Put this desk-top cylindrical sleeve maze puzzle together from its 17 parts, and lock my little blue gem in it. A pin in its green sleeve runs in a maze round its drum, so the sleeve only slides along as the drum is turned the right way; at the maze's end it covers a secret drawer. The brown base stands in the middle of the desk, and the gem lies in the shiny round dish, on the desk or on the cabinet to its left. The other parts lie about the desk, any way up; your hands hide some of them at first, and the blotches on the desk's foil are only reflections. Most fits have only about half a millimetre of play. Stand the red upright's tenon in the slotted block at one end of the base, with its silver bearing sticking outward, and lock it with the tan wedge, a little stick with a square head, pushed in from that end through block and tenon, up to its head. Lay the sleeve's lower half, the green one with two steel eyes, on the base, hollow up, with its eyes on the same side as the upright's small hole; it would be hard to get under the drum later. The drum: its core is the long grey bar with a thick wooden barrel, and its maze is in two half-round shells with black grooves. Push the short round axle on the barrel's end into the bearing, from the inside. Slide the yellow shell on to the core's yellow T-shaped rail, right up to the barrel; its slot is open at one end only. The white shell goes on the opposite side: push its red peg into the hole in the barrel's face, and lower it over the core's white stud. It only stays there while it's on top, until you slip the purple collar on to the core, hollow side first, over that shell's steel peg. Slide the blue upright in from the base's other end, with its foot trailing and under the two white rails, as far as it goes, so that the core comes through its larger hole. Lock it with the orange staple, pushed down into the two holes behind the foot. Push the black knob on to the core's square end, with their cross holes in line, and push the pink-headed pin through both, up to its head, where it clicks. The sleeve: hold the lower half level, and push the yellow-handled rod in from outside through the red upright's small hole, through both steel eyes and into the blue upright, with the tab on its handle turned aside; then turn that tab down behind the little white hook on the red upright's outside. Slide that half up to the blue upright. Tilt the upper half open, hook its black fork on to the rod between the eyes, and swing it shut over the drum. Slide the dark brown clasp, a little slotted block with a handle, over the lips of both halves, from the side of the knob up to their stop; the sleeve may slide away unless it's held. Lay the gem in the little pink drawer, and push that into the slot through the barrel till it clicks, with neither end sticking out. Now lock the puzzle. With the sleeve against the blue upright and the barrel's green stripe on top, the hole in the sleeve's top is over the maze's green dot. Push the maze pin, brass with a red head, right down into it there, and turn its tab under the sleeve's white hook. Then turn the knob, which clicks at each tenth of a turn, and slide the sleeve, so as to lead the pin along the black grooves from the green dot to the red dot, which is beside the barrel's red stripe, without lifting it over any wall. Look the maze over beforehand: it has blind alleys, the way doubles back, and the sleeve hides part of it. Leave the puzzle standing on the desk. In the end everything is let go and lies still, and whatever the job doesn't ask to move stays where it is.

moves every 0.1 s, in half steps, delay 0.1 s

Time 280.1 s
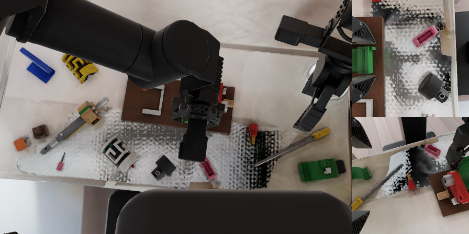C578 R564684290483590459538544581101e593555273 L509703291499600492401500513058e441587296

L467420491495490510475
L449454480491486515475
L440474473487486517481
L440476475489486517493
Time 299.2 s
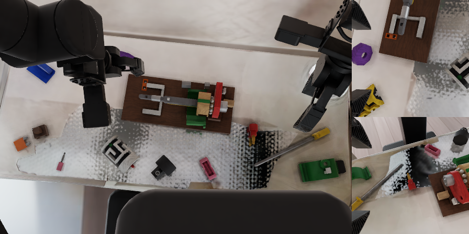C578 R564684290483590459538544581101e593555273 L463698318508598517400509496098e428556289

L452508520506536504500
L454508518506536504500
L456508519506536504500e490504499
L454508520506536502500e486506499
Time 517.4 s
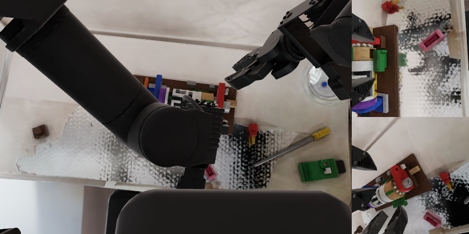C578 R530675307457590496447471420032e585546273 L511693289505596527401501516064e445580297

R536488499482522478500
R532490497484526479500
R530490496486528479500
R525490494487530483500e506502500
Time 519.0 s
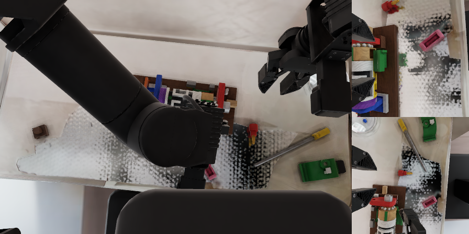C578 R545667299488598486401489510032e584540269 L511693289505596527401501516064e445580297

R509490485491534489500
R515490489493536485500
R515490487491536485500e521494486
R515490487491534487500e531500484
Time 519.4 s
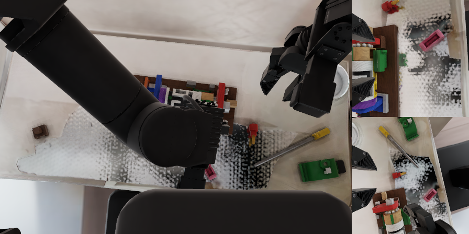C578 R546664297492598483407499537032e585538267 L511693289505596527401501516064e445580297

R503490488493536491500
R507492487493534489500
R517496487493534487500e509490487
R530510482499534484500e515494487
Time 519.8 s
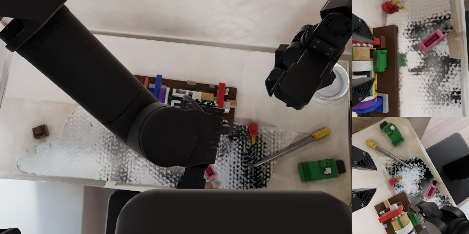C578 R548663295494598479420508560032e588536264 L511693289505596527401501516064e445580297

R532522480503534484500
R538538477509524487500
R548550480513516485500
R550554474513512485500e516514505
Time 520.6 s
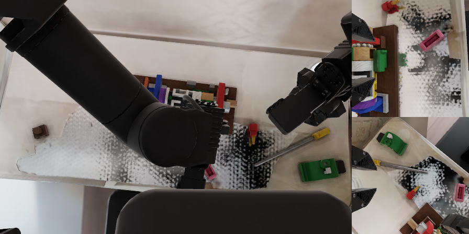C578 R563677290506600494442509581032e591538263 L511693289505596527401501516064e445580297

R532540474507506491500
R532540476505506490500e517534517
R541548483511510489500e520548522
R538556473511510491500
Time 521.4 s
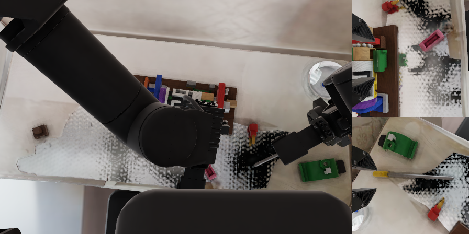C578 R577693285520598508453502588032e593551271 L511693289505596527401501516064e445580297

R513526485504504494500e519542510
R509522487
R507518489500502498500
R511514493502504498500
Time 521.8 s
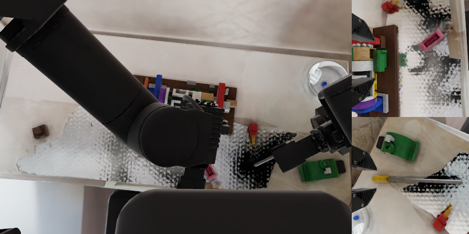C578 R581697283524597511456501590032e595558273 L511693289505596527401501516064e445580297

R508512495502504498500
R506512496502502498500
R506512496504502498500
R506510496
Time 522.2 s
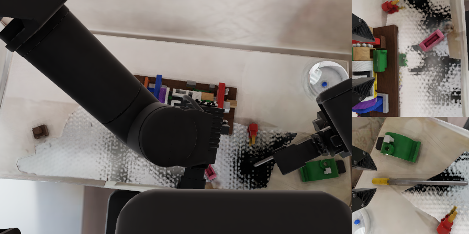C578 R583699283525596513458499591032e596561274 L511693289506596527401501516064e445580297

R502506496
R500504498e508510499
Re508510499
R498502498
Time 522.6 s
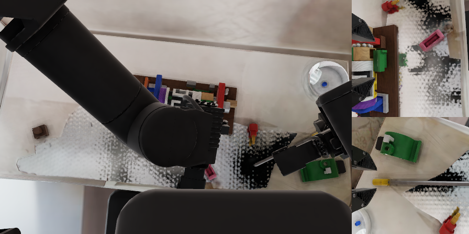C578 R583700283526596513458499591032e597563274 L511693289506596527401501516064e445580297

hold
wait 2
R502522502
R508540505
R510542505
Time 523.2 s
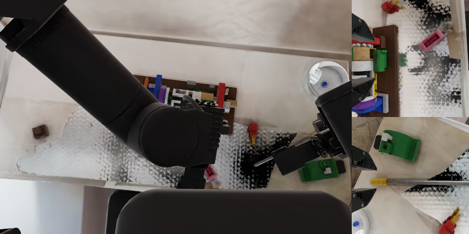C578 R583703283525596513458498591032e598564274 L511693289506596527401501516064e445580297

R508528501
R506522500498498498500
R506522500
R508522501
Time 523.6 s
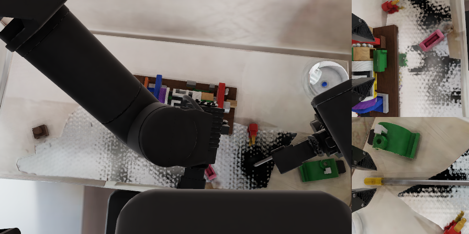C578 R585709284526596513457499591032e597570276 L511693289506596527401501516064e445580297

R506514498e508518499
R506512500e510516497
R504514500
R504516500
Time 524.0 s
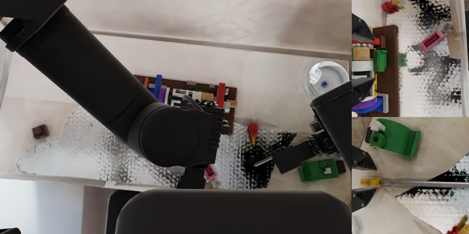C578 R586711284526596513457500590032e598572276 L511693289506596527401501516064e445580297

R502514500
R502512502
R502506502
hold
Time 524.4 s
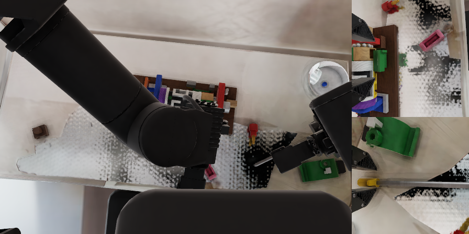C578 R586713285526596513458500591032e598574276 L511693289506596527401501516064e445580297

R500502500500500500468
R500502500500500500468
R502502498500500500477
R502502494498500500487
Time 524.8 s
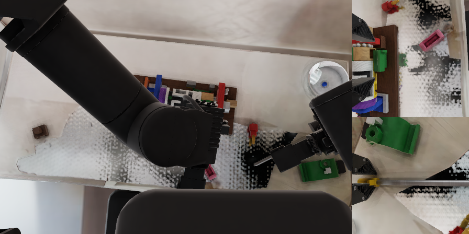C578 R586713285526596514457499590015e598574276 L511693289506596527401501516064e445580297

R502502494498500500487
R504502494500502500487
R504502494
R502502494
R502502494
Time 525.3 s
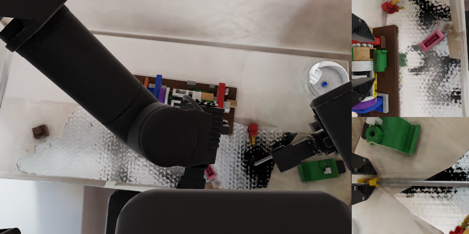C578 R586713285526596514458498591015e598574276 L511693289506596527401501516064e445580297

R502502494
R500502494
R500502494
R500502494
R500502494
R500502496
R500502496e473490514
R500502496e446480526
R502502496e433476529
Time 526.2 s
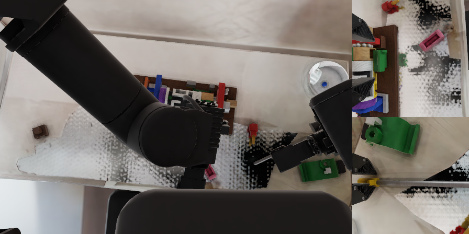C578 R586713285526596514458498591015e595573277 L511693289506596527401501516064e445580297

R502502496e432480525
R500502496e432482523
R500502496
R500502496
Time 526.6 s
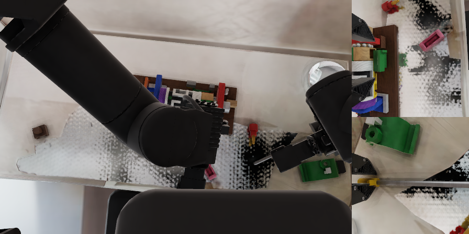C578 R586713285526596514458498591015e583569282 L511693289506596527401501516064e445580297

R500502496
R500502496
R500502496
R500502496
R500502496
R500502496
R498460496496502500490
R494420494
R484414527504514498490e535428467
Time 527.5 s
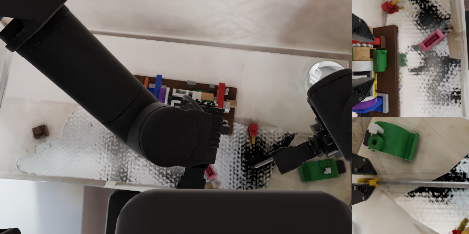C578 R586709283526596511459501591015e582565281 L511693289506596527401501516064e445580297

R477432542506528500490e545456469
R462460553508534505490
R467476558508534503490
R469484556506534502490e508512501
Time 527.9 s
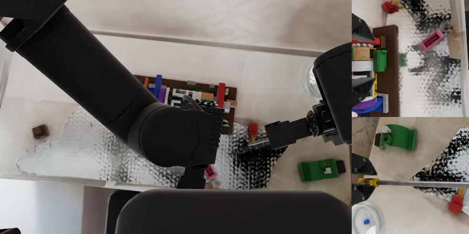C578 R582698289528596507478499597015e587557277 L511693289506596527401501516064e445580297

R470488550504532502490e508516503
R479494532504520502490
R482500529504516502490
R486504527502520502490
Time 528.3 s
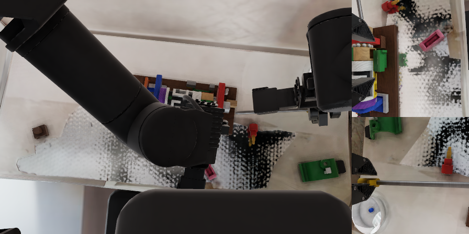C578 R577696296528596504497497600015e587559278 L511693289506596527401501516064e445580297

R483502533504520500490
R490500519502510500490
R491506513502504500490
R495512510502504500490e506522504
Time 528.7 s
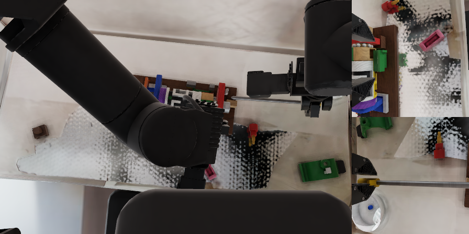C578 R575696300528596501508496600015e586561279 L511693289506596527401501516064e445580297

R495514510502504500490e508524505
R495514510502506502490
R495512510502506500490
R495512510502506500490
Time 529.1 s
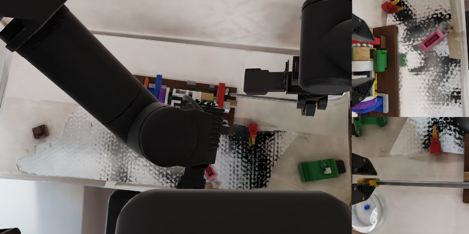C578 R574699301528596501511496599015e587565280 L511693289506596527401501516064e445580297

R495508510
R497504508
R498500506
R498498504
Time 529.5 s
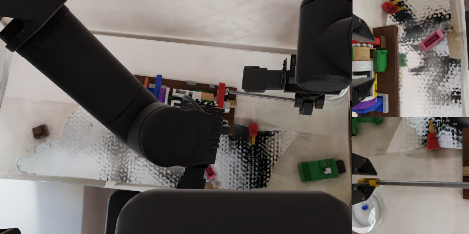C578 R574700302528596501513495599015e586567280 L511693289506596527401501516064e446581297

R498498506
R498498506
R498498506
R498498506
R498498506
R500498504
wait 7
L500518502508498501500
L498532504514498499500
L494538496512500501500e514552499
L492524495506500500500e492544497
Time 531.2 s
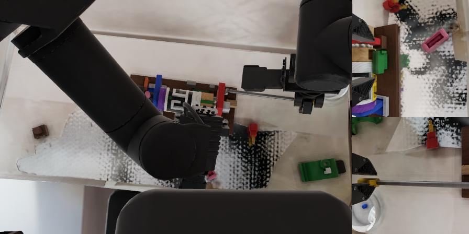C578 R574700302528596501513495599015e586567280 L512696291506594534401501515064e448584297

L494522496504498500500
L496520502506498500500
L498520500506500500500e494538496
L496518500506500500500e484544495
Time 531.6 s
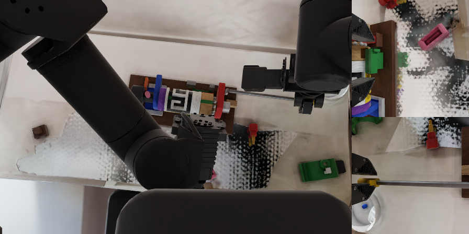C578 R574700302528596501513495599015e586567280 L511700291507592539401501515064e449592297

L496520498504498500500
L498518498506500500500
L498516500
L496510498502500500460e484528495
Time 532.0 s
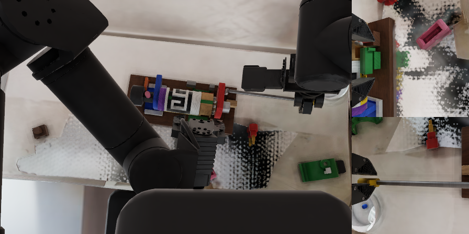C578 R574700302528596501513495599015e586567280 L511703291506591542401500515064e448597296

L498502500502500500460e480522494
L498502498500498500460
L502500498500500500460
L502500498500500500460
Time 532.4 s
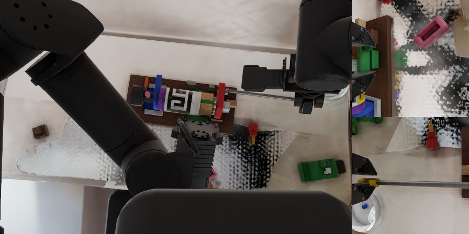C578 R574700302528596501513495599015e586567280 L511704291506590543401500514044e446600295

L500500500500500500460
L500500500
L502500498
L502500498
hold
L496502502508498499490
L492504505518496497490
L472506504512498499490
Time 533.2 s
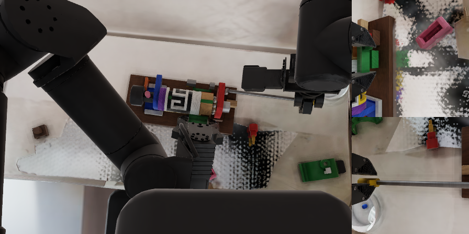C578 R574700302528596501513495599015e586567280 L511704292507588547401501513044e446601295

L460506503e448518492
L457502507e435514491
L466502503
L472500502
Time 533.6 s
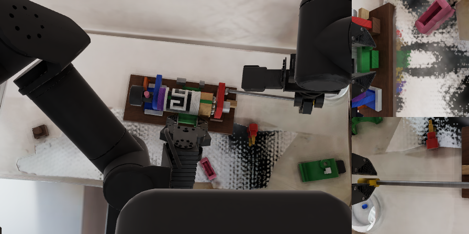C578 R574700302528596501513495599015e586567280 L504704293507586550401501513044e441604294

L480502500
L482502501e474506494
L482502503e471508492
L480502500
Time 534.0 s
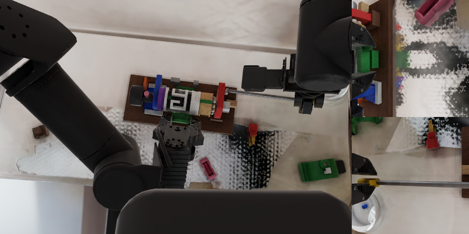C578 R574700302528596501513495599015e586567280 L501704293507586550401501513044e436604293

L482500501
L480502500
L484502501
L488502501
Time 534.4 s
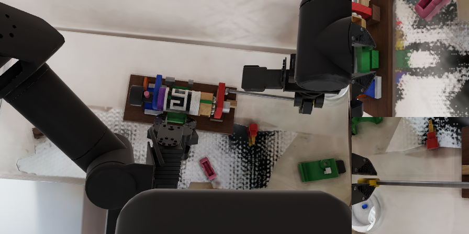C578 R574700302528596501513495599015e586567280 L498704293507586550401501513044e433604292

L492502499
L494502500
L494502500
L494502500
L494502500
L494500500
L496500500
hold
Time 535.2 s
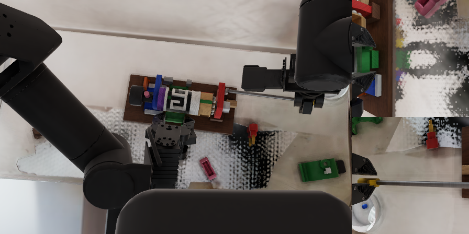C578 R574700302528596501513495599015e586566280 L498704293507586550401501513044e432604292

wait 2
R498498504
R497494510500502500490
R493496509
R489498509
R488500503
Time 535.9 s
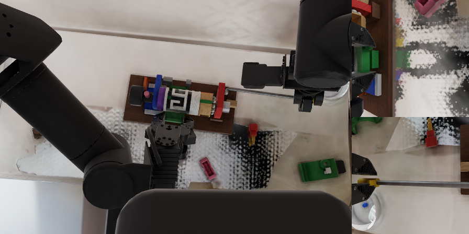C578 R573700303528596501514495599015e586566280 L497704293507586550401501513044e432604292

R486500503
R488500501e502514502
R488500503e504516502
R484504499
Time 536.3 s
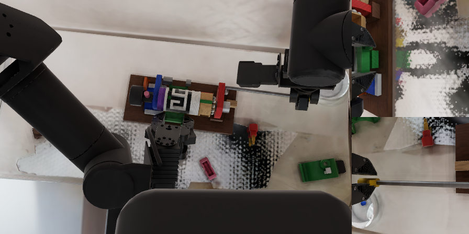C578 R571699304528596501514495599015e585567281 L497704293507586550401501513044e432604292

R488502501
R494502502
R496500502
R496500502
